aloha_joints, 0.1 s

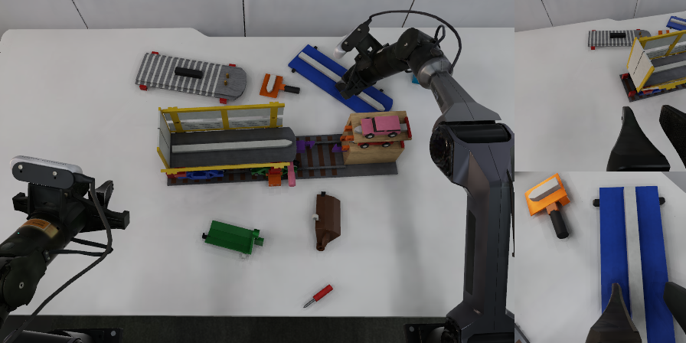R joints 1 151 -123 27 48 -62, 578 -210 31, 32 38 -87, 75 -66 -1, 48. L joints -9 46 -20 -9 18 10, 244 259 232, 75 -15 -65, -20 -98 0, 32. Camera 11 5 845, 38 0 -92, -2 -100 -1
[-0.152, 0.811, -0.355, -0.152, 0.316, 0.174, 0.32, 0.024, 2.629, -2.154, 0.475, 0.843, -1.082, 0.48]

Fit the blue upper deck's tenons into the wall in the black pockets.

[-0.152, 0.811, -0.355, -0.152, 0.316, 0.174, 0.32, 0.041, 2.645, -2.161, 0.466, 0.809, -1.066, 0.47]
